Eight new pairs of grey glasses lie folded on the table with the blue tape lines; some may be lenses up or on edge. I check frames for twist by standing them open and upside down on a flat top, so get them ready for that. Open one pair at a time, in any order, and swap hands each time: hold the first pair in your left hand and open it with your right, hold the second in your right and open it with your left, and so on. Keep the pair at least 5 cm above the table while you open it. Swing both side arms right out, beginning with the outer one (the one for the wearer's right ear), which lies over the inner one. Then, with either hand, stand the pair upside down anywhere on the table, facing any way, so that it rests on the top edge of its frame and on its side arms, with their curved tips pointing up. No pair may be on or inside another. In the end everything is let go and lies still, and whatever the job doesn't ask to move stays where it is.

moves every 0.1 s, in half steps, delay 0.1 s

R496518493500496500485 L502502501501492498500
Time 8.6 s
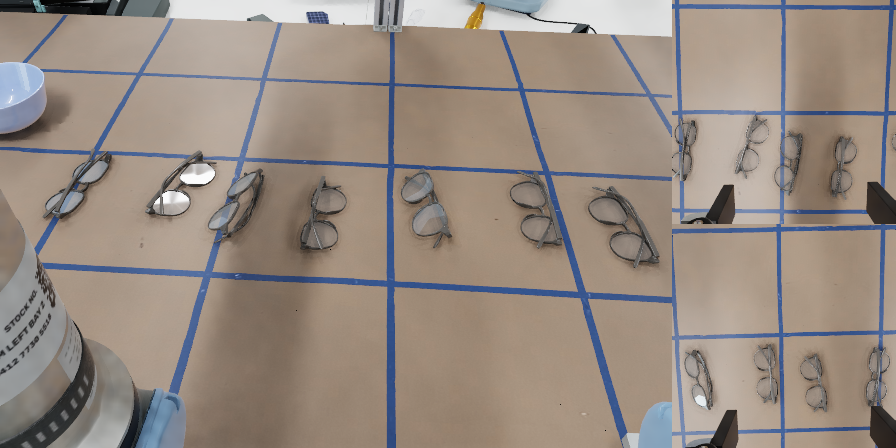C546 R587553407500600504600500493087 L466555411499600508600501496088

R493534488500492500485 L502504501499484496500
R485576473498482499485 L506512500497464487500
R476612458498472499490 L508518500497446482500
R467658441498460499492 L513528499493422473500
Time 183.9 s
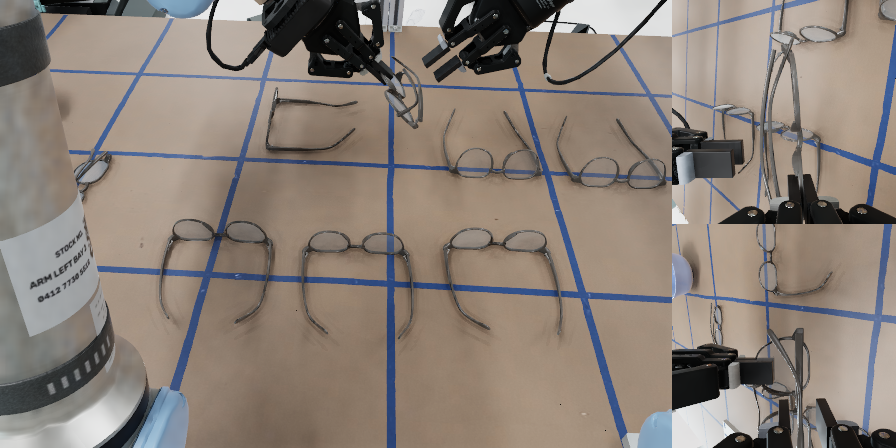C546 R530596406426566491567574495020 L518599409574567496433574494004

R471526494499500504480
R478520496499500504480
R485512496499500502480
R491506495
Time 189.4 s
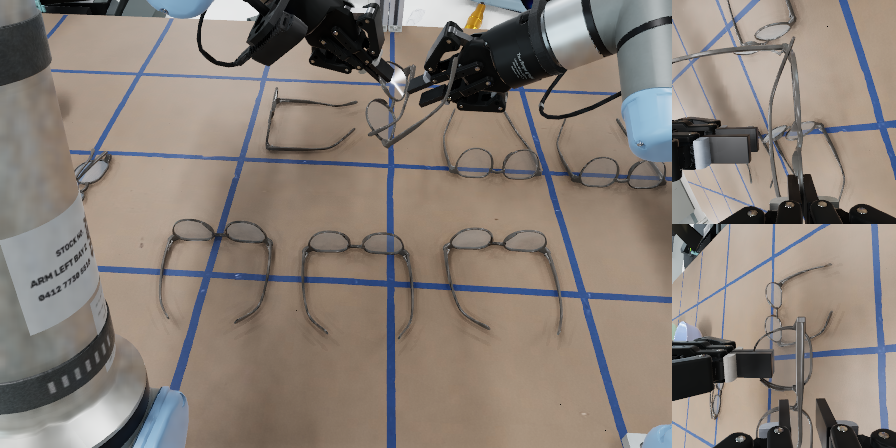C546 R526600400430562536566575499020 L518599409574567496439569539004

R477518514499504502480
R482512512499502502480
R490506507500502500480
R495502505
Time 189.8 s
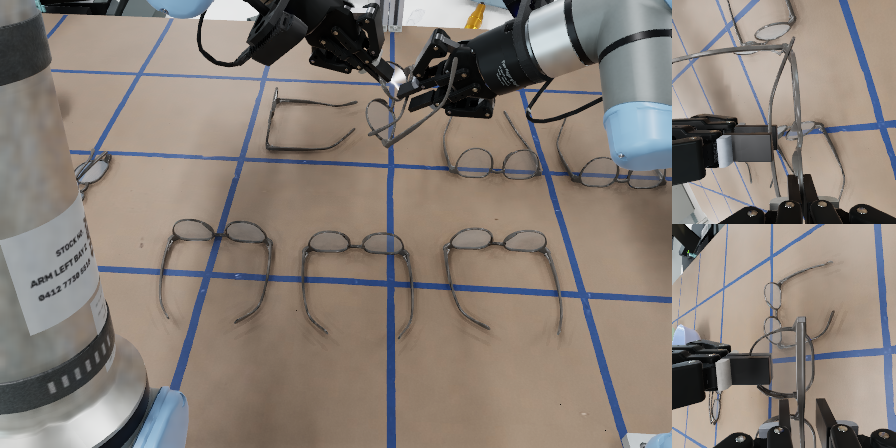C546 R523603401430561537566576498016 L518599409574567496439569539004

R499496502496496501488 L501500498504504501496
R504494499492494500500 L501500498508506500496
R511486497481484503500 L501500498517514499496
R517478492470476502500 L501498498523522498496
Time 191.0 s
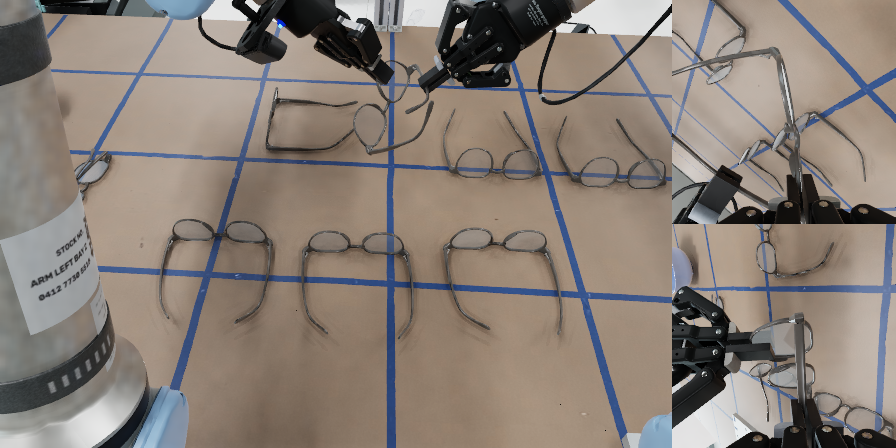C546 R528597399424564485565575488004 L518600409574567496459550576005

R527464501452460509497 L502498499536534498495
R520474502463468506497 L502498499528526497495
R512482501476480506497 L502498499519518499495
R508490502487488503497 L502498499511510499495
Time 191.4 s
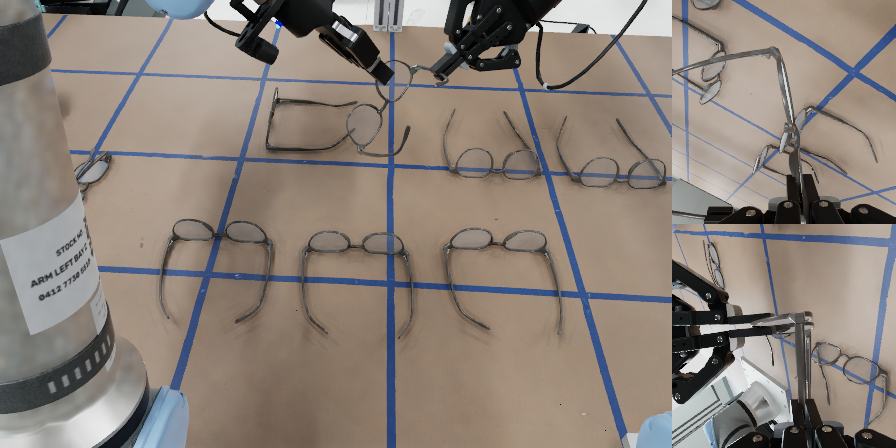C546 R531592399427555459566574483004 L518600409574567496471537589005

R503494503493494502516 L502498499506506500495
R503496503498496501517
R510492509500498500517
R517486513500500500517
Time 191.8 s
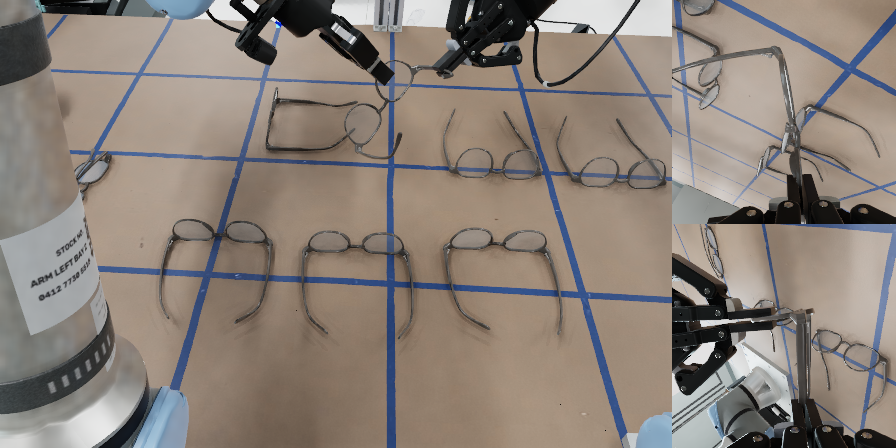C546 R532591399429552454565573482006 L518600409574567496474534591005

R533476524500500500512
R545466531
R549464532
R547466532
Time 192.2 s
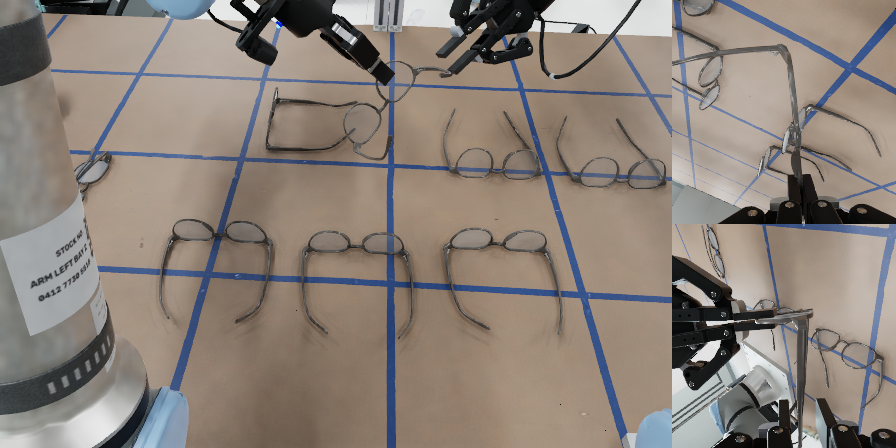C546 R535589401429552453565573482020 L518600409574567496474533591004

R535474522
R523484515
R514490510
R507494506
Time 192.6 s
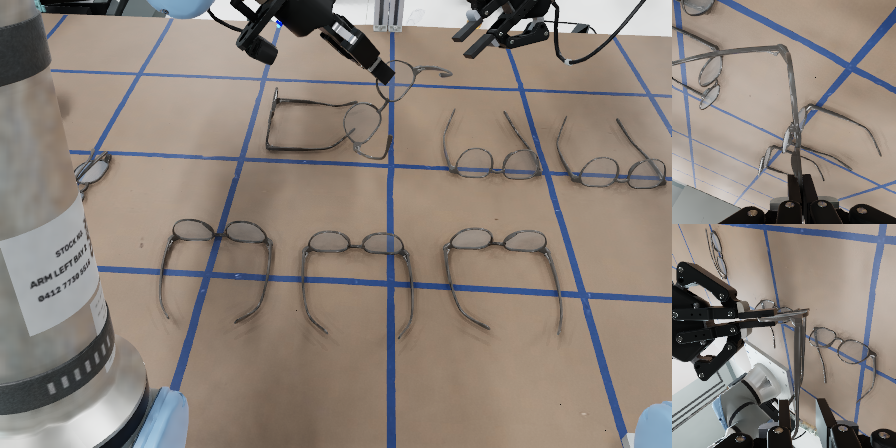C546 R539586404429552453565573482020 L518599409574567496475533591004

R505496504
R503498503
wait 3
R514498494511504499500 L482506503505502505496
R528498483519508497500 L465510507509504513496
R556498464541518495500 L421522515519512528496
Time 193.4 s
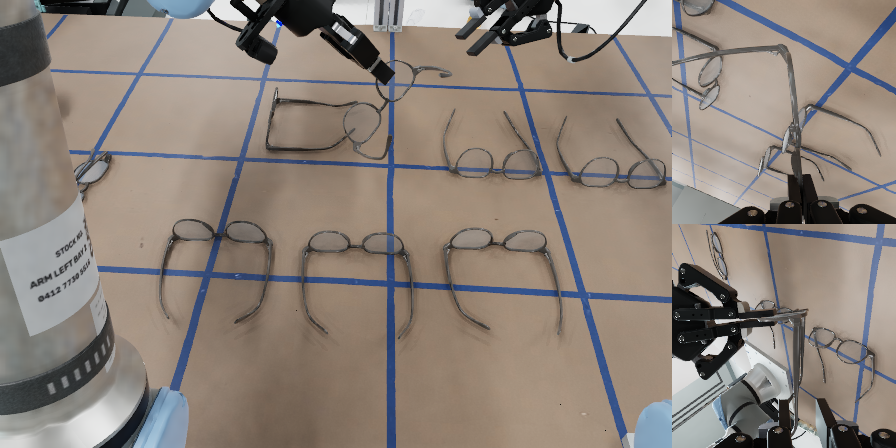C546 R541586404428553454565574483020 L518600409573568496475532591004

R580494446560526494500 L382532521528518541496
R598494434572532493500 L336544529536526558496
R608494426581534494500 L303552536542532572496
R594494433570530495500 L277558539544540581496
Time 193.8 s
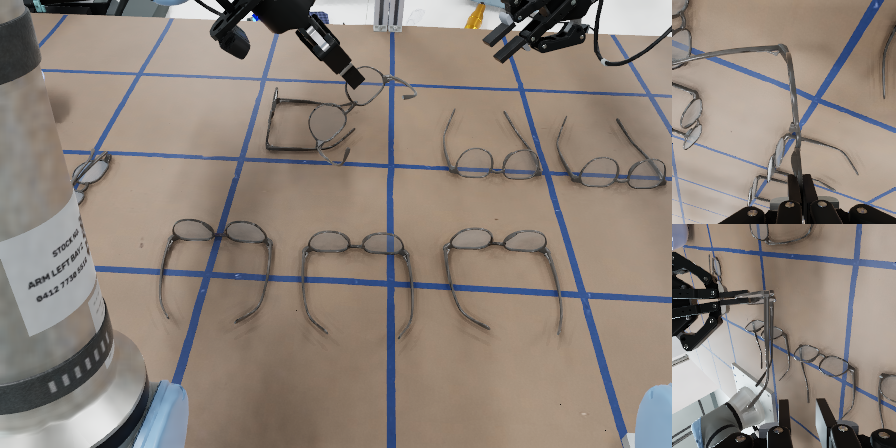C546 R549585399426562474566575493020 L505603411562579500477519595004

R576496443559526496500 L261562543542544587496
R551498460538518496500 L264568542538544587496
R530500475523510498500 L273572540532544586496
R514500487513506499500 L306584533525538574496
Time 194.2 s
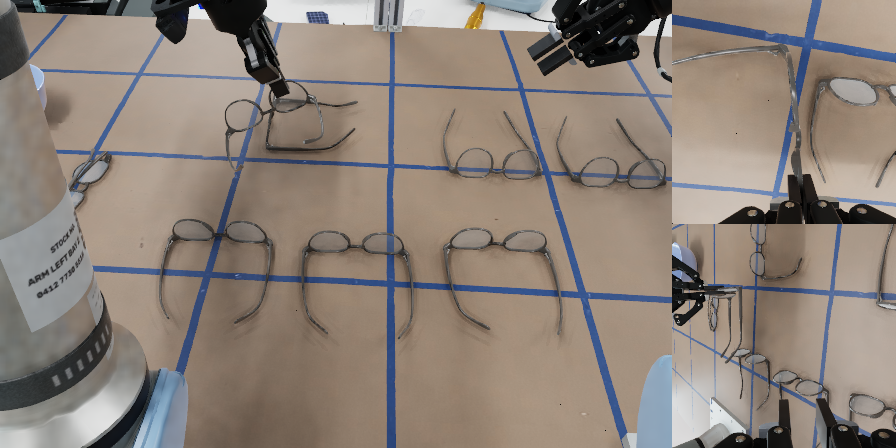C546 R559584392426567499567574504020 L478611416532595508491495599004

R506500493506502500500 L337596527518532561496
R501500496 L387604518511522543496
L428608511507514527496
L460596503504508516496
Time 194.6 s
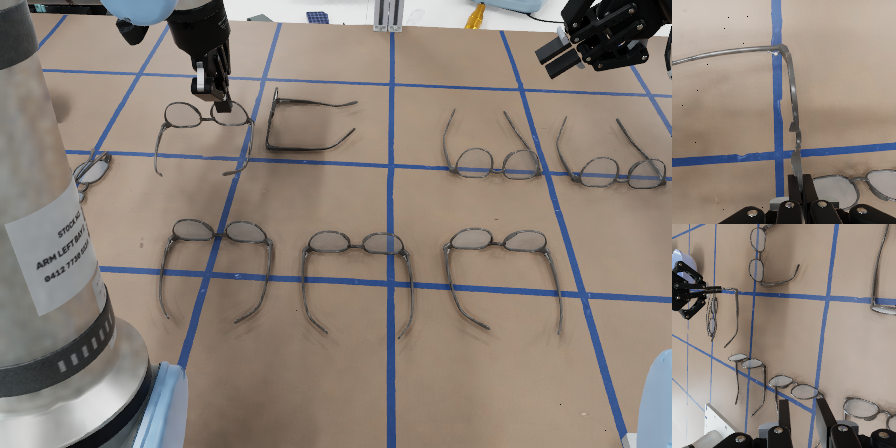C546 R561584391426568502568574506020 L458622420507599514508486599004

L479586500502504509496
L490562499
L494542498
L499526498500500500518
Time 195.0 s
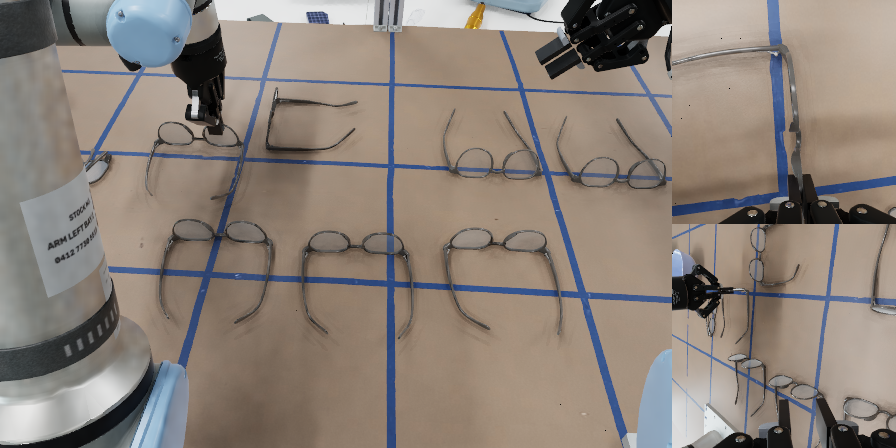C546 R561584391426568502568573506020 L454632421502599515511485598004

L499516498500500500518
L501510498498500499518
L501508498498500499518
L501506498498500499511
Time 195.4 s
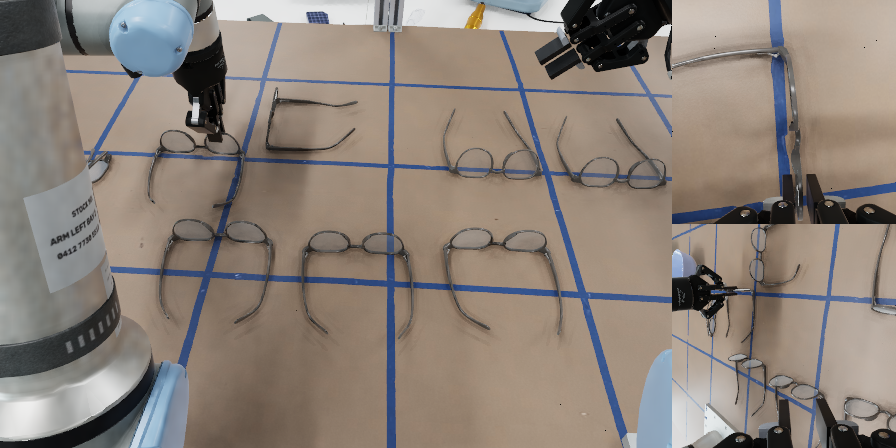C546 R561584391426567502567574506020 L454634420502599515511485598017

L501504498
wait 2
L499488498
L499472496
L496442491
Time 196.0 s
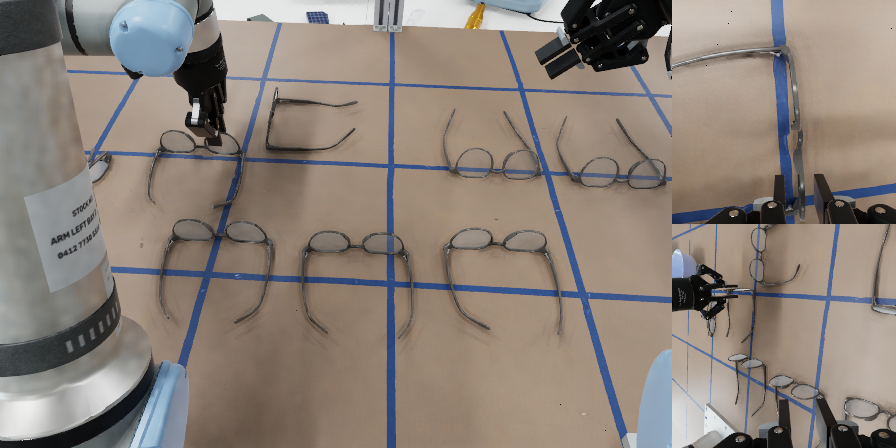C546 R561584391426567502567574506020 L454634420502599514511486598022

L495416488502502501500
L472416475499516502500
L449422467498530506500
L406450449495556509500
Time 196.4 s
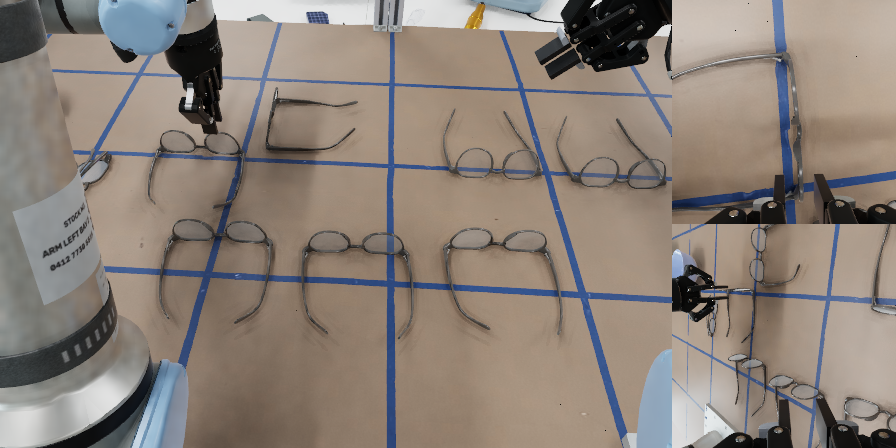C546 R561584391426567502567574506020 L453626419502599514512486598022

L371476435493578510500
L336498419489598511540
L311514410488614513540
L299520404486622513540
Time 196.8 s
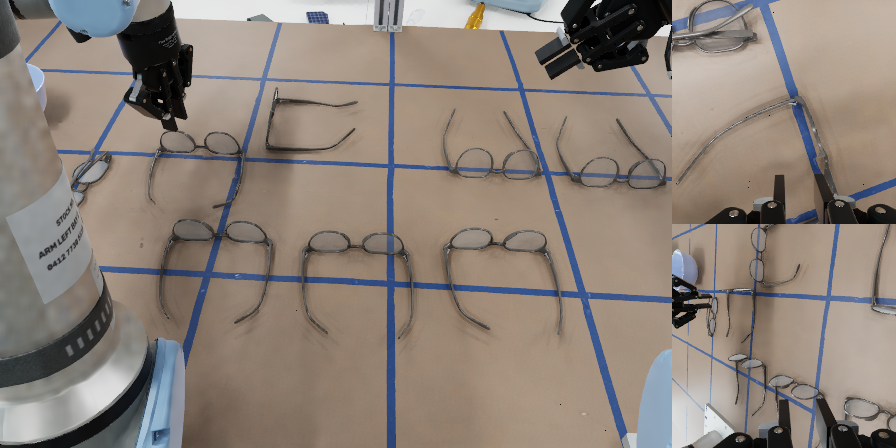C546 R561584391426567502567574506020 L439622412502599511541490591022

L295524401487626511540
L308524407485618508540
L321522412486610506524
L360518429489586503510
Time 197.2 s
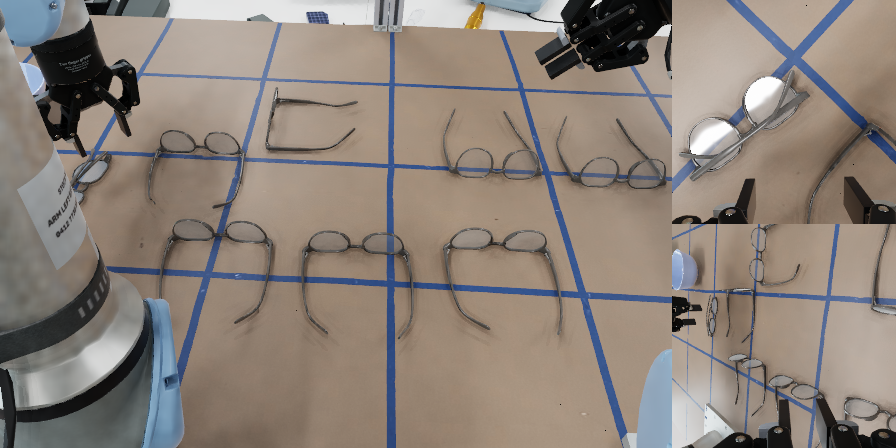C546 R561584391426567502567574506020 L415624401501600504579497561062

L399514447493564502510
L437508466496538501500
L464504480498522501500
L482502489498512501500
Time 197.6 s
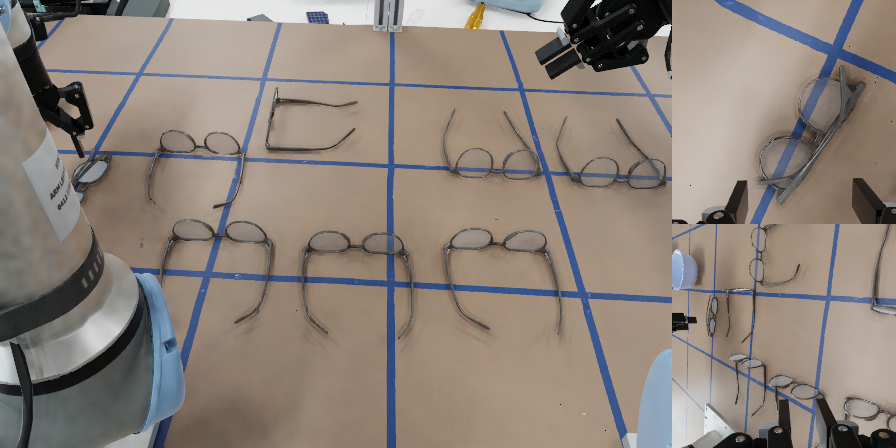C546 R561584391426567502567574506020 L401626394500600501594500535072

L491500493
L497500497
hold
hold
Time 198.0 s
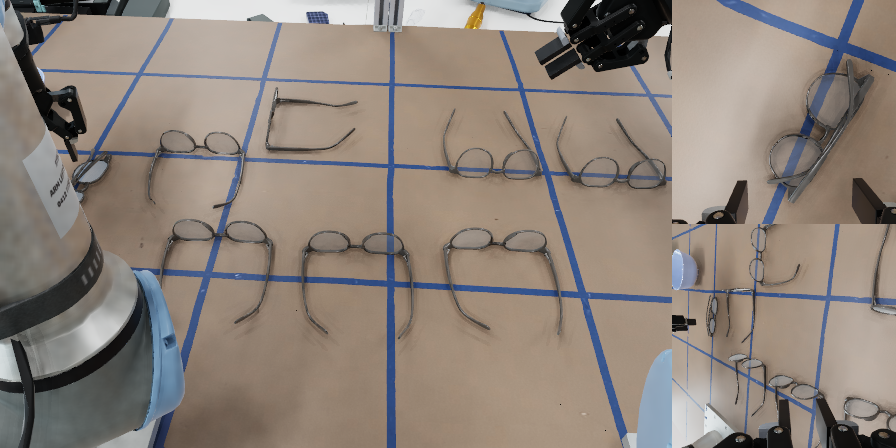C546 R561584391426567502567574506020 L400626393500600500595500531072

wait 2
L501510498
L501520498
L504542495
L506562493
L506580493
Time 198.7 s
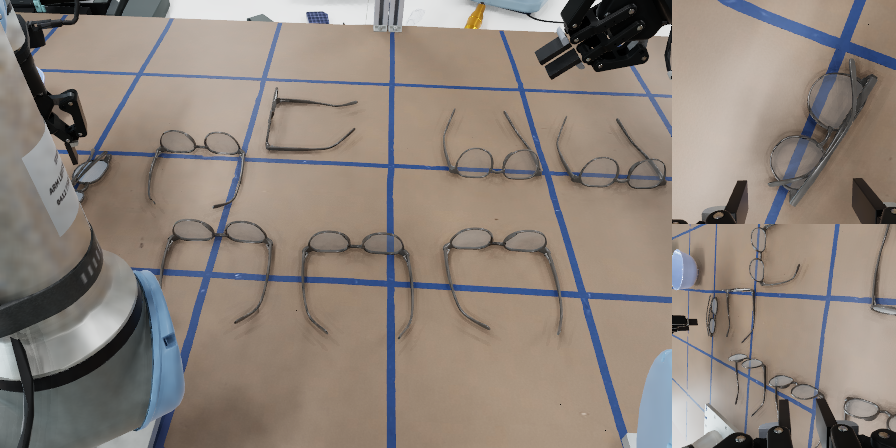C546 R561584391426567502567574506020 L400628393500600500595501531072

L506590493
L504584495
L503574497
L503552497
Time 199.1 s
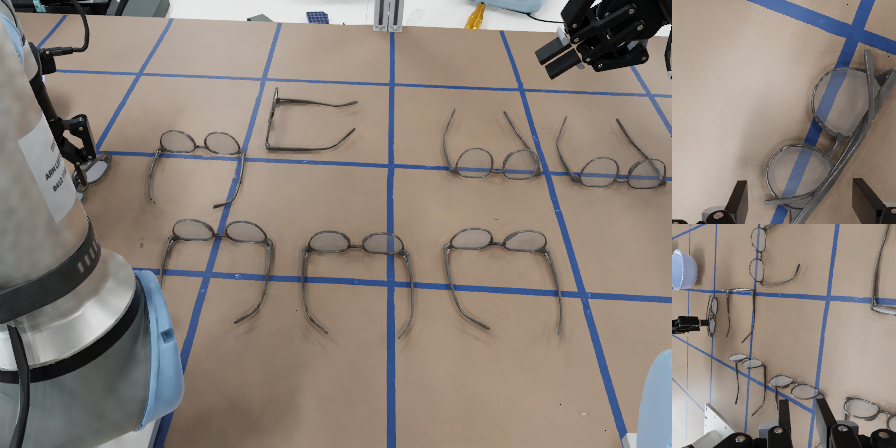C546 R561584391426567502567574506020 L400638393500600500595501531072

L502534499
L502518499
L502510499
L502506499
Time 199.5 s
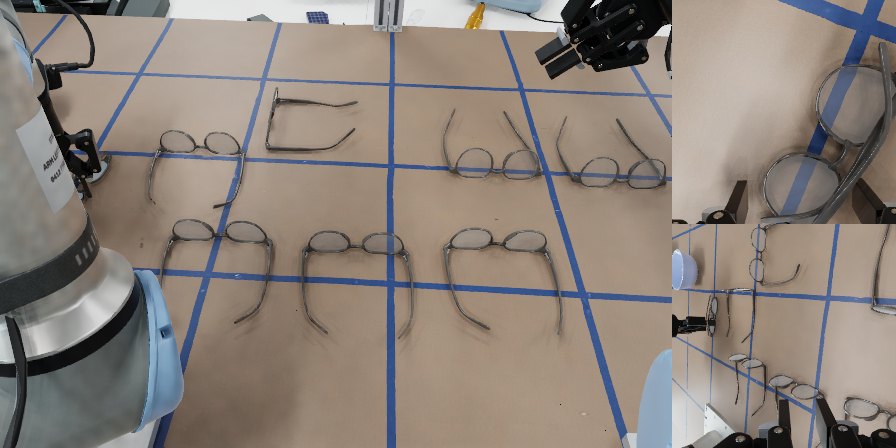C546 R561584391426567502567574506020 L400643392500600500595501531072

L502504499
hold
hold
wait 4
L500498500501500498460
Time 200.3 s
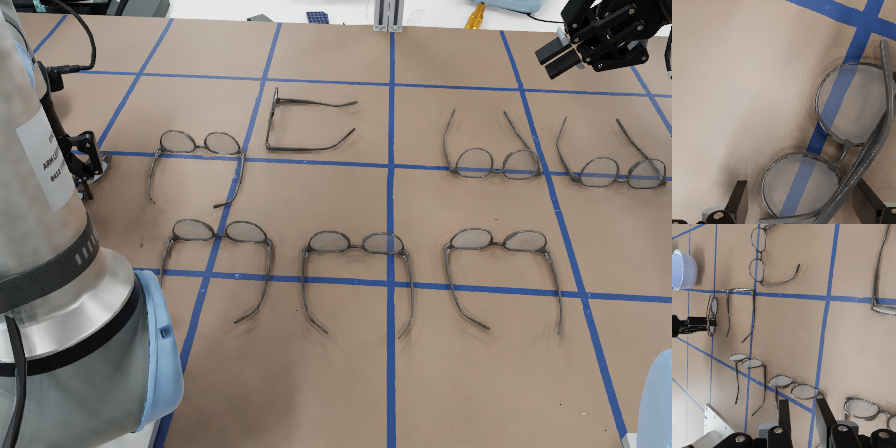C546 R561584391426567502567574506020 L400644392500600500595501531072

L500498500501502498460
L498498499500502500460
L498498499500500500490
L498498499500500500460
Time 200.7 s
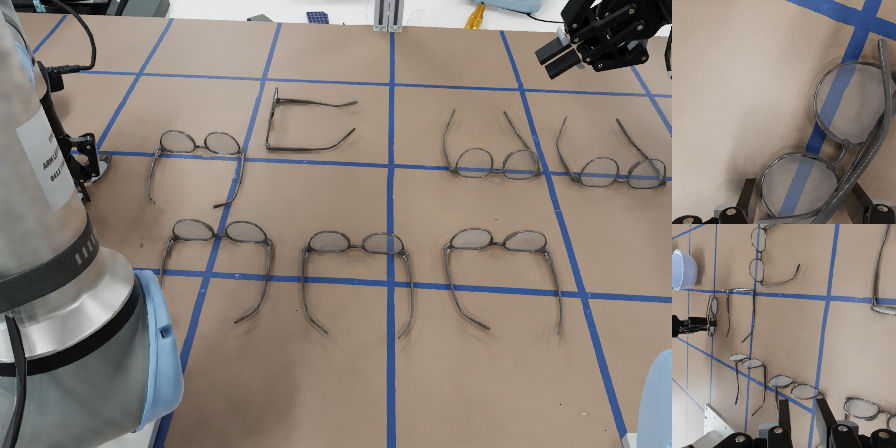C546 R561584391426567502567574506020 L401644392500600500595500531057

L498498499500500500460
L498478499500500500460
L498458499500500500460
L502418501502496501490
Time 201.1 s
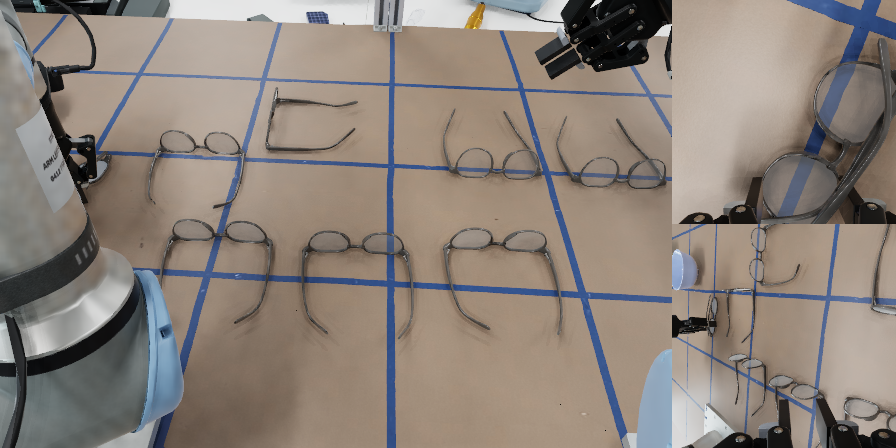C546 R561584391426567502567574506020 L401643392500600499595500531053

L507386504502492499490
L527376506502474494490
L549376510501458490490
L581400515500434484490
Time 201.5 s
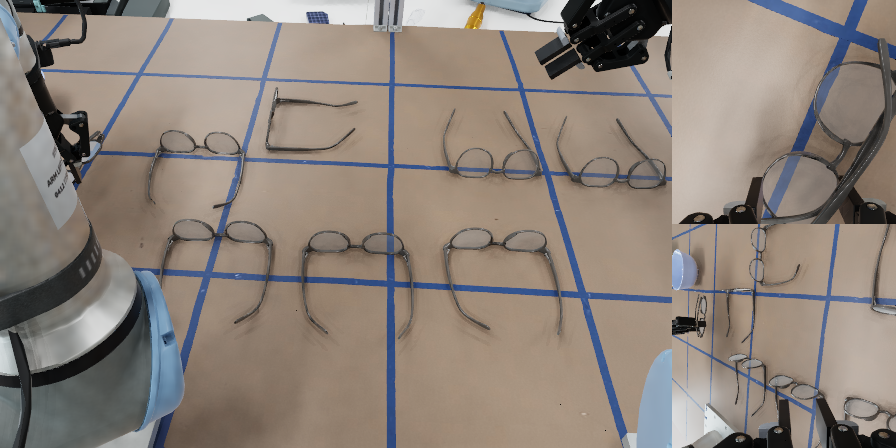C546 R561584391426567502567574506020 L402632392501600500594499535053

L605424517498414479490
L633442521493392473490
L656452523490376468490
L679456528481358464490
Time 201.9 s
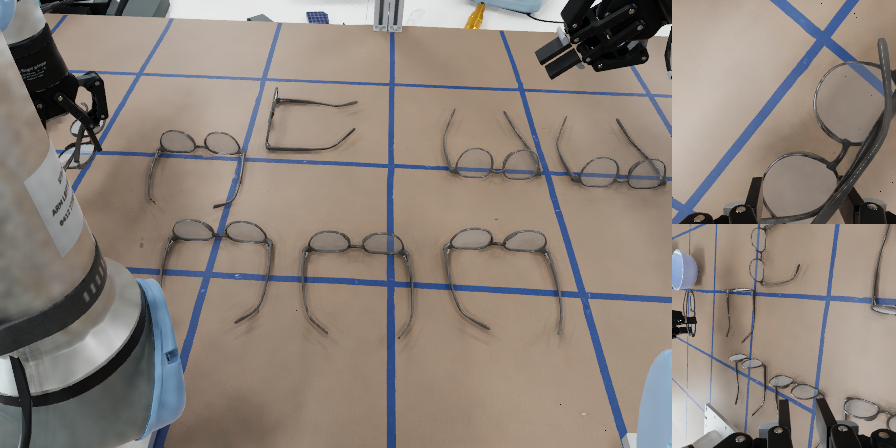C546 R561584391426567502567574506020 L414622394509600501577492564053

L695456530476346460490
L711454532465334455490
L725452534456326450490
L737450536444318447490
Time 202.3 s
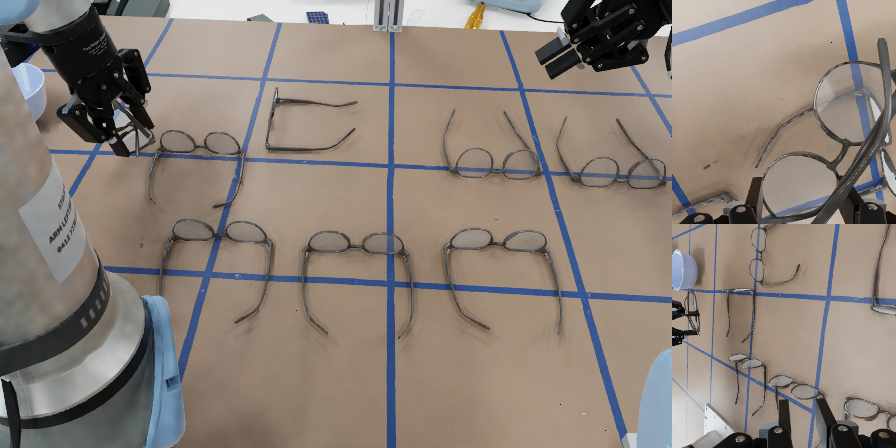C546 R561584391426567502567574506020 L435618397524597503528491596053

L698458529450350455490
L710456530443344453490
L670464525451376461490
L684462527440368456490
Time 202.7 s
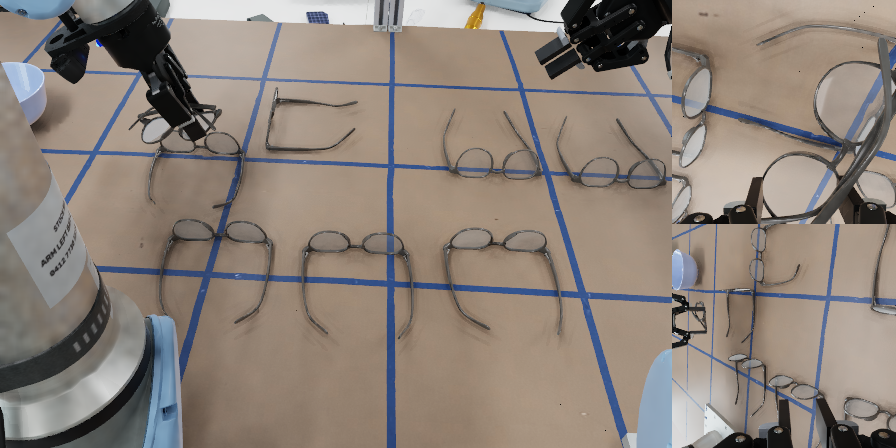C546 R561584391426567502567574506020 L456614401538592505470507595053

L693460529432362454490
L658466524442390461490
R494500500 L667464526435386459490
R487502501 L677462527426382454490
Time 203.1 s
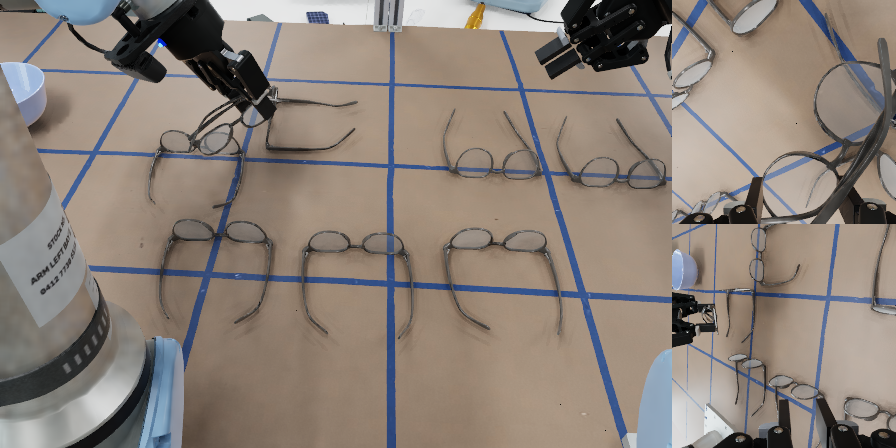C546 R561584391426567502567574506020 L477610404551586506432535564053

R458510503 L685460529418380452490
R429520503 L687460528412380450490
R395530506 L679462528412390452490
R367536506 L672464525413398455490
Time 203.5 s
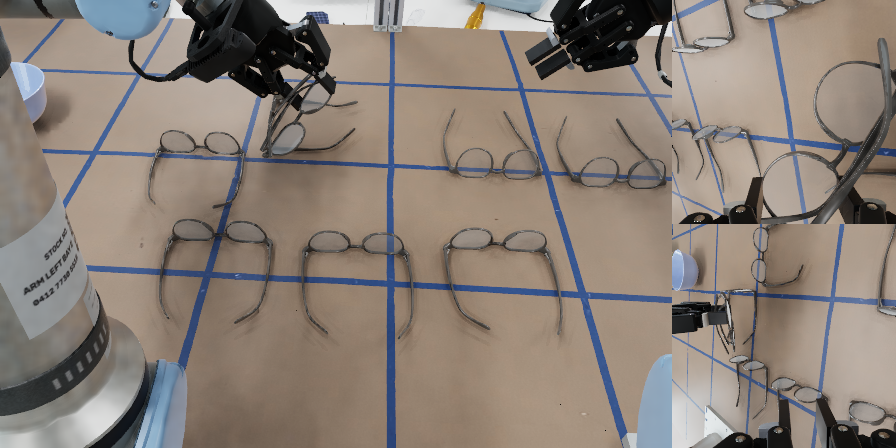C546 R556585391426568503568573506020 L497606407562578508422561515053

R359538506 L652468522420412459490
R360538504 L630472518431426464490
R389530502 L594478514449448473490
R416522501 L564486510466466482490
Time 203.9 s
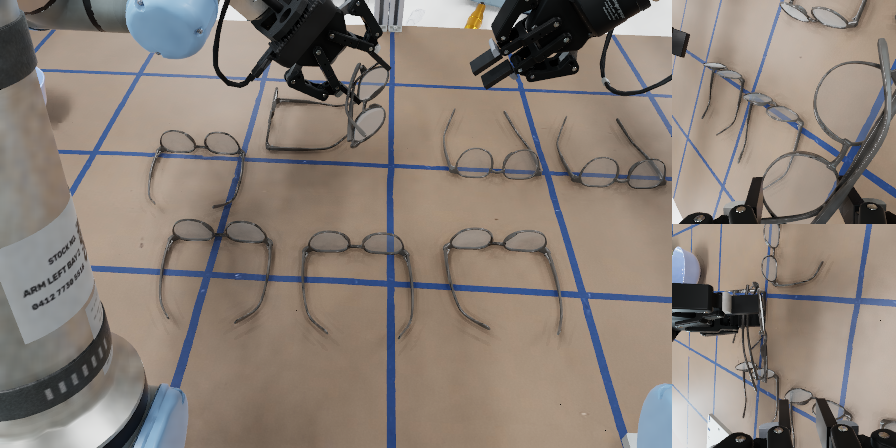C546 R541589392426568503568573506020 L515602409571569510437570466053

R448514500 L538490506480480490490
R471510500 L520494503489490495490
R484506500 L510496503495496496490
R492504498 L505496504
